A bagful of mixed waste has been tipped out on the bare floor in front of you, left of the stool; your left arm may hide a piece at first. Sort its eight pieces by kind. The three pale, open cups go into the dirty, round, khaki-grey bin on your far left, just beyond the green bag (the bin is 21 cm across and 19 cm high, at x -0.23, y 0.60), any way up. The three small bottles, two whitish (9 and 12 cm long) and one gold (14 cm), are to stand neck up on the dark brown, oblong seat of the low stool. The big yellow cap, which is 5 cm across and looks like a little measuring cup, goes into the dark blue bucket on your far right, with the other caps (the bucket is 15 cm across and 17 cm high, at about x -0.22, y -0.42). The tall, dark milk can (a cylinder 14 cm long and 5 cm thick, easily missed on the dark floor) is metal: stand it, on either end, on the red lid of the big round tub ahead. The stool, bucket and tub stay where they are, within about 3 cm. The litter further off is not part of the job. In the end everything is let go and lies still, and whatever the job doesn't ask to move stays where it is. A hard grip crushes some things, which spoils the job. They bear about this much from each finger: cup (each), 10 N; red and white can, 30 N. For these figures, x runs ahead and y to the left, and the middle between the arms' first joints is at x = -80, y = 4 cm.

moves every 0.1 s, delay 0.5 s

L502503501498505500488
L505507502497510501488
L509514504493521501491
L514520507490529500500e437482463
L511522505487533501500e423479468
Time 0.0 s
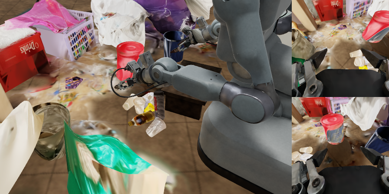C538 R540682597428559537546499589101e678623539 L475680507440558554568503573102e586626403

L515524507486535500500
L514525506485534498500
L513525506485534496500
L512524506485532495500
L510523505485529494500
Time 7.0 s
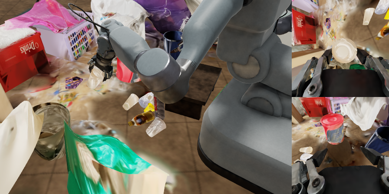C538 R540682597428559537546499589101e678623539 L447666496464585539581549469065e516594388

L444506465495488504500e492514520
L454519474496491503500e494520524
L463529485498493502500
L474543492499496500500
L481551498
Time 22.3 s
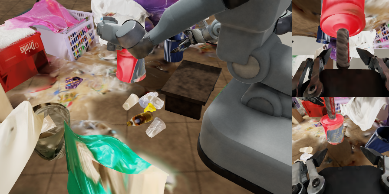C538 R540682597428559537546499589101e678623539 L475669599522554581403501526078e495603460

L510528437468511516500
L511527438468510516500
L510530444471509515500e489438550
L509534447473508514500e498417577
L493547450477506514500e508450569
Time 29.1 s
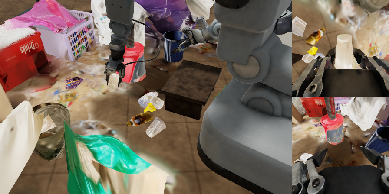C538 R540682597428559537546499589101e678623539 L458688515481597484402482510051e482546472

L447501452503478512500e498503493
L447501451503478513500e499503497
L443497449502479514500
L445499451503478514500
L447503451504479514500
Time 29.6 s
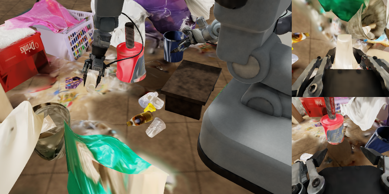C538 R540682597428559537546499589101e678623539 L435679493469592475412462471051e482537465

L449506455504482513500
L458517461503487509500e497531496
L464528469502491507500
L473537476500496504500
L479541481
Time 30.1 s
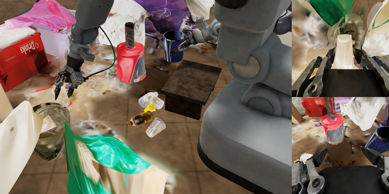C538 R540682597428559537546499589101e678623539 L409679469459585467441448438051e480543460

L483535488
L486527490
L489515493
L494509496
L496504499
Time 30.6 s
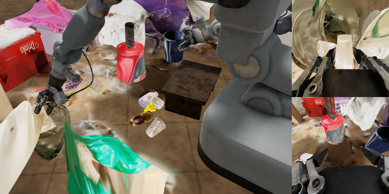C538 R540682597428559537546499589101e678623539 L394692454456582464456445429051e479559459

L499502500
hold
hold
hold
L501500500500500499511
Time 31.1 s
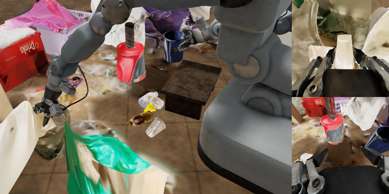C538 R540682597428559537546499589101e678623539 L389702451455582463456444430051e481574461

L501500500500500499511
L500500500500500500508
L500500500
L504491503
L508482506
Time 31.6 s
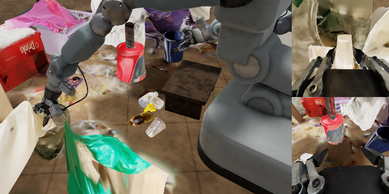C538 R540682597428559537546499589101e678623539 L389702451456582463456444430052e482574461

L515465513
L522455516
L520461515
L516474511
L510489503
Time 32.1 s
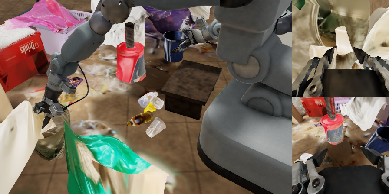C538 R540682597428559537546499589101e678623539 L390699452455581463456444430060e481568460

L504497500e501493504
L502501497e501498504
L500499498
hold
hold
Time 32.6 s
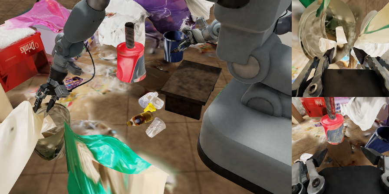C538 R540682597428559537546499589101e678623539 L396683458455582464456444430060e479551457

hold
hold
hold
hold
L508499505502498498527
L516497510504497497527
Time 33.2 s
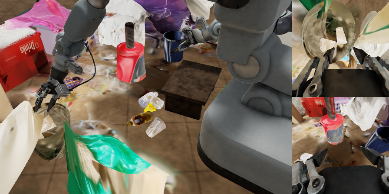C538 R540682597428559537546499589101e678623539 L397683458456582463456445430060e479549458

L532492522507495494519
L547490531509493491506
L556488539511493489500
L559488540511492488500
L561489540511491487500
L560491542511492487500
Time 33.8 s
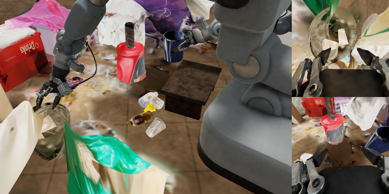C538 R540682597428559537546499589101e678623539 L402682460460584465457448426084e479546457

L560495540510492488500
L561498540509491488500
L561500540509491487500
L560500540509492487500
L558504539508491487500e497512495
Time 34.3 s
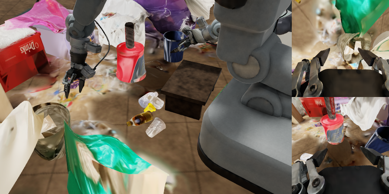C538 R540682597428559537546499589101e678623539 L433676481485597479463475411087e480535452

L558508537507491486500e496519496
L556521535507491486500
L553530534507491486500
L551538531506491485500
L548541531506491486500
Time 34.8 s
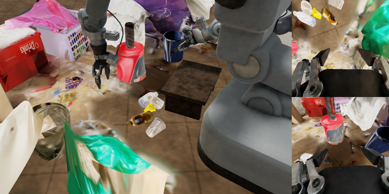C538 R540682597428559537546499589101e678623539 L462676501509599494476496403087e480535451

L546543529505492486500e500553510
L546544528504492487500e504557509
L539543524503494490500
L534543519503496493500
L521532512501498497500
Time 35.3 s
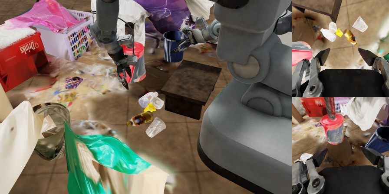C538 R540682597428559537546499589101e678623539 L487689516531595508492511401087e479548454

L513523505
L504510505
L501504502e501506497
Le500504495
hold
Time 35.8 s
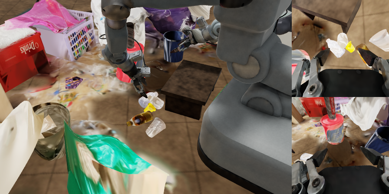C538 R540682597428559537546499589101e678623539 L507710528546587518504518402087e481571460

hold
hold
hold
L502502501
L504505501501499500500
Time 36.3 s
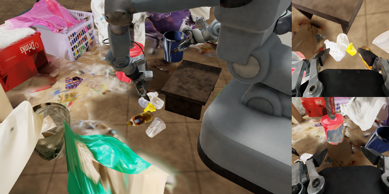C538 R540682597428559537546499589101e678623539 L509714529546587517504517402087e482576462

L505506501
L504504500
L503504501
L503505503
L505506503
L504506503500499500500
L504506502
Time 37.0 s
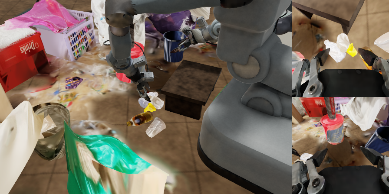C538 R540682597428559537546499589101e678623539 L510716529546587519506518402087e483578462

L504506502
L505506503e503509498
L504505502e502509497
L504505502
L502506501
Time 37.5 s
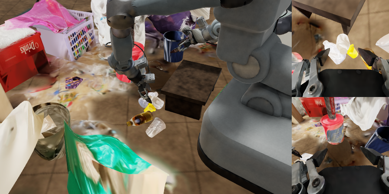C538 R540682597428559537546499589101e678623539 L511719530545587519506518402087e483580463

L503507502
L504506503
L504506502
L504506502
L504506502
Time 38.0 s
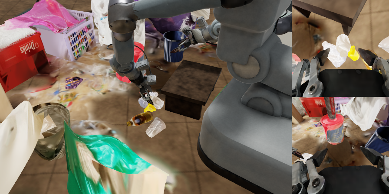C538 R540682597428559537546499589101e678623539 L513721530545587519506518402087e485583463

L504506502
L503506503
L502504502
L502502502
L502501501
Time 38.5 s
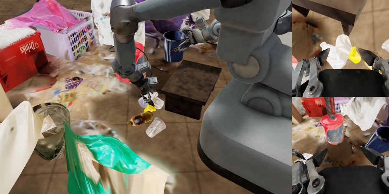C538 R540682597428559537546499589101e678623539 L515725531546587519506518402087e486585464

L501501501
hold
hold
L502499501
L502499501
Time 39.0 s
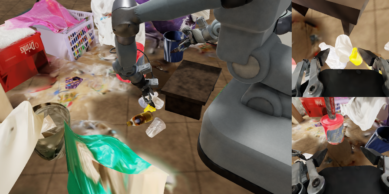C538 R540682597428559537546499589101e678623539 L515726532545587519506518402087e487587465

L502499501
hold
L500500501501500499460
L500500501500499500460
L499501499500499500460
L501499499500500499460
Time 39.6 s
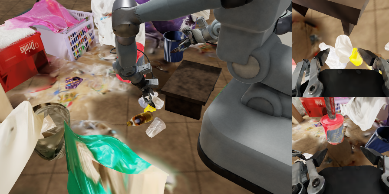C538 R540682597428559537546499589101e678623539 L516727532545587519506518402087e487587465

L499500500500500500460
L499500500500500500460
L500500500500500500460
hold
hold
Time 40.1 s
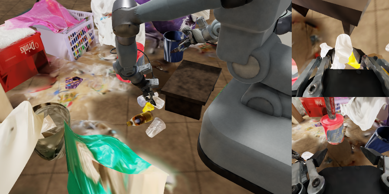C538 R540682597428559537546499589101e678623539 L516726532546587519507518402052e487587465

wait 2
L497496502
L493492505
L488481509
L484472511
L487459512502500502490
L492452510503501504490
L502448508507505511490e485462471
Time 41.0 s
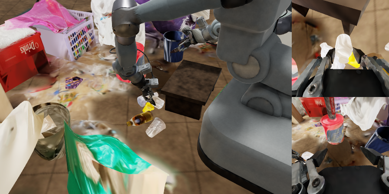C538 R540682597428559537546499589101e678623539 L515726532546587519507518402051e486586465

L510447508511507517490e487461465
L525443508514510521490
L530443507515513525490
L534441504513516525490
L534440501511518525490
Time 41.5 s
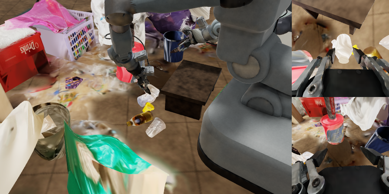C538 R540682597428559537546499589101e678623539 L508709536540589521505521402051e482574461

L538446505509521523490e501473513
L546455506507523520490e503478527
L556472511501525516490
L561486512495527514490
L561496515490526512490
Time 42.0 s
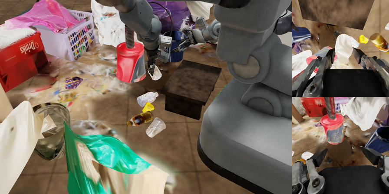C538 R540682597428559537546499589101e678623539 L514678542500591541468538413051e479554454

L558499517486524512490e530507573
L544509517487518510490e527524556
L534519515489512507490
L515534507493506504490
L506541506498502501490e505548504
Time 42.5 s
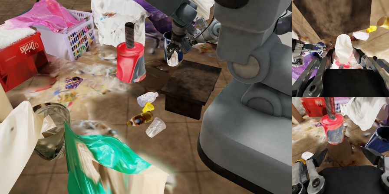C538 R540682597428559537546499589101e678623539 L541666547492591540425521437051e484546477

L496543498e497555490
L501539496
L500526498
L499517498e499530488
L499508499e497524487
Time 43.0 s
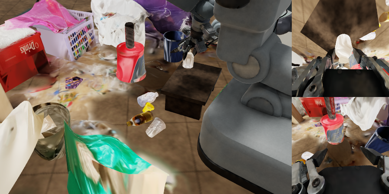C538 R540682597428559537546499589101e678623539 L555675553488595528412503453051e495554499

L501504498
hold
hold
hold
hold
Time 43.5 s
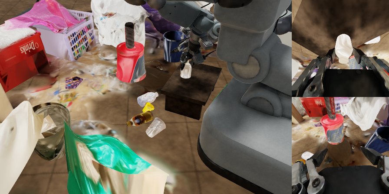C538 R540682597428559537546499589101e678623539 L554689551488596526412502452051e494572495

L500502500502500500490
L500504500503500500490
L501506496e497522484
L501506497e497527481
L503506498
L502505500
L500506500e500517488
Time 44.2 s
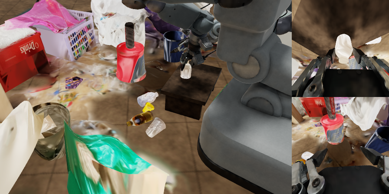C538 R540682597428559537546499589101e678623539 L554690553488595529412504452051e494575493

L500506499e501521485
L500500500500500500490
L500500500
L500500499
hold
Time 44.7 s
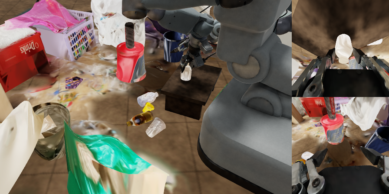C538 R540682597428559537546499589101e678623539 L554692553488595529412503453051e493582488

L500500499500500500528
L500500499500500500528
L500500499500500500524
L500500499500500500508e500506495
Le500506495
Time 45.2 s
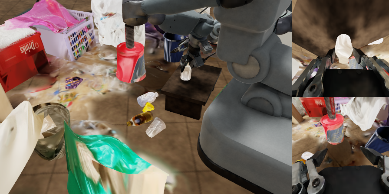C538 R540682597428559537546499589101e678623539 L554692553488595530412504453051e494586485

hold
hold
hold
hold
L500493501
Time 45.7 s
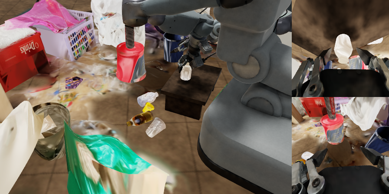C538 R540682597428559537546499589101e678623539 L554692552488595529412503453077e493586484

L500486500
L499472501
L499462501e493490495
L491462501500493498500e490490487
L484468499500487495500
L466480497500477492500
L456490495499470490500
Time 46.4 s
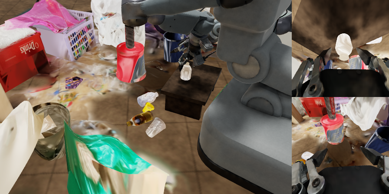C538 R540682597428559537546499589101e678623539 L554686552488595529412503452077e492585483

L448498493497466490500e486494463
L448500493497465490500e489492467
L446504494497464492500
L449509494497464492500
L459524494496464492500
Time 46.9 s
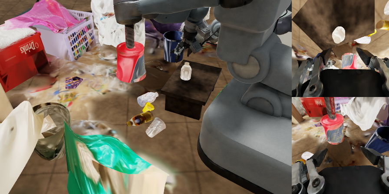C538 R540682597428559537546499589101e678623539 L543673550490597524431511428077e487582473

L464536495496464493500e506518491
L472547494495464494500e510524498
L471551494494463495500
L477554494494466495500
L477554494494467496500
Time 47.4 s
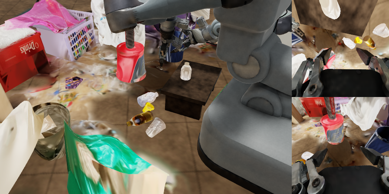C538 R540682597428559537546499589101e678623539 L520677546495599514489513401078e484584459

L483553495495476497500
L488552496497484499500
L494540496498492500500e520527503
L498529495498497499500e516520501
L501514499
